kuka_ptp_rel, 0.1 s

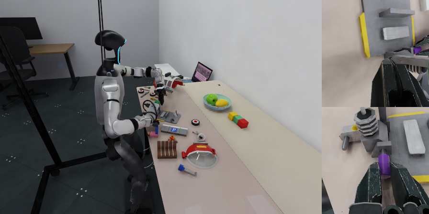R joints -6 -56 32 -24 41 11 18, 217 -51 19, 42 80 -44, 83 -53 -17, 11. L joints -69 47 -49 21 -76 73 -33, 284 38 49, -7 -70 -71, -56 -56 61, 0. Camera 69 -845 587, 20 83 -53, 97 -23 0

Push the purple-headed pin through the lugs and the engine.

R: PTP_REL {A1 0.57, A2 0.08, A3 -0.09, A4 -0.22, A5 0.01, A6 -0.58, A7 -0.29}
R: GRIP(0.0)
L: PTP_REL {A1 1.70, A2 -0.07, A3 1.03, A4 -1.22, A5 -1.52, A6 -0.14, A7 2.89}
